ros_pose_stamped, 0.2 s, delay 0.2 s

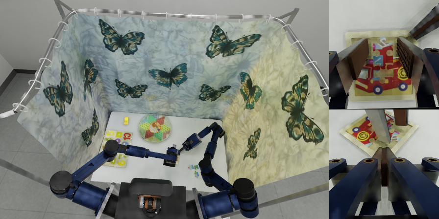R 410 -164 22, -38 67 -64, 87 49 0, 0. L 393 -108 26, 34 -6 -94, -18 -98 0, 38. Camera -146 -44 1390, 57 2 -82, 6 -100 2
right_pose: {position: {x: 0.4095, y: -0.1644, z: 0.0217}, orientation: {x: -0.456, y: -0.782, z: -0.216, w: 0.366}}
right_gripper: {position: 0.0000}
left_pose: {position: {x: 0.3933, y: -0.1077, z: 0.0255}, orientation: {x: 0.980, y: -0.091, z: 0.176, w: 0.016}}
left_gripper: {position: 0.0380}

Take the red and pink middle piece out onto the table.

right_pose: {position: {x: 0.4080, y: -0.1656, z: 0.0202}, orientation: {x: -0.458, y: -0.783, z: -0.210, w: 0.365}}
left_pose: {position: {x: 0.3926, y: -0.1093, z: 0.0237}, orientation: {x: 0.980, y: -0.096, z: 0.176, w: 0.018}}
left_gripper: {position: 0.0387}
